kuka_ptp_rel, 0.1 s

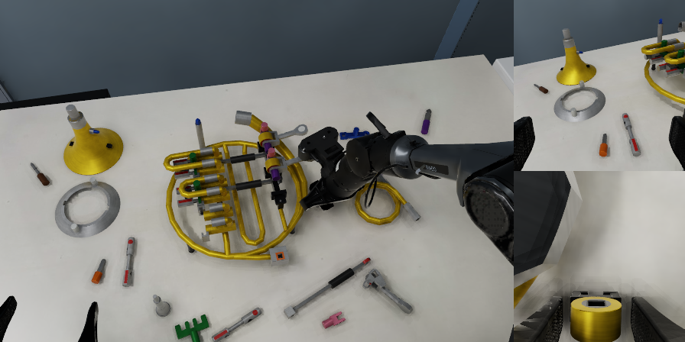R joints 16 115 -63 8 26 -14, 385 -173 18, 25 10 -96, 39 -92 1, 47. L joints -5 0 0 9 17 -2, 192 279 170, 96 -17 -23, -21 -97 -13, 100. Camera -5 37 736, 54 -9 -83, -17 -99 0

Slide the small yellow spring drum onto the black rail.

R: PTP_REL {A1 -0.04, A2 0.07, A3 -0.09, A4 0.04, A5 0.00, A6 -0.09}
R: GRIP(47.1)
